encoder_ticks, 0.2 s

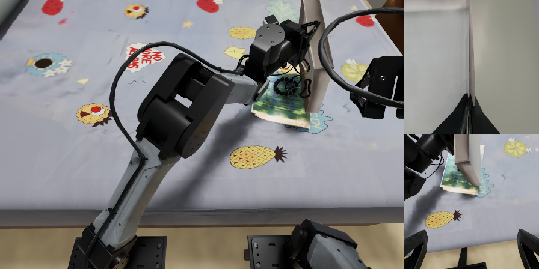R joints -20 56 89 -85 -5 -12, 190 -252 339, 61 -12 -79, -12 -99 5, 98. L joints -40 140 101 53 13 -101, 496 -268 243, 58 -78 23, -3 27 96, 3. Camera -1 20 559, 50 -1 -87, -1 -100 1
1821,2689,3058,1084,1986,1913,98,1589,3645,3195,2656,2190,903,3

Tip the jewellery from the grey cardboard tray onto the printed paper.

1821,2689,3058,1084,1986,1913,98,1608,3666,3135,2818,2180,801,0
